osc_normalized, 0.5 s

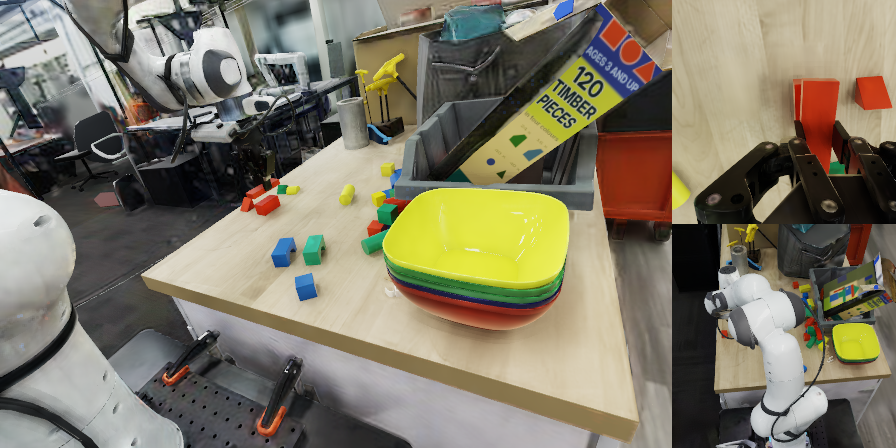R 560 179 70, 2 0 -100, 16 99 0, 29. Camera -24 -416 356, 72 50 -48, 47 -86 -19

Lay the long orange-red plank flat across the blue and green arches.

[-0.001, 0.000, 0.025, 0.000, 0.000, 0.000, 1.00]
